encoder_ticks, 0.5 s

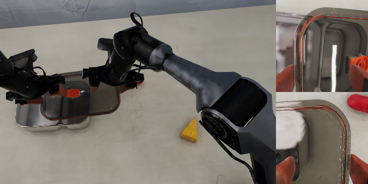R joints 37 124 -103 17 60 31, 364 39 109, 7 32 -95, 0 -95 -32, 70. L joints -6 102 -68 -22 53 5, 359 200 107, 17 -30 -94, 2 -95 31, 70. Camera -12 -3 729, 49 -6 -87, -12 -99 0
2466,3456,878,2236,2731,2400,70,1975,3204,1275,1795,2653,2100,70

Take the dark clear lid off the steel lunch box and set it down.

2472,3439,900,2239,2707,2404,70,1973,3187,1287,1777,2652,2109,70
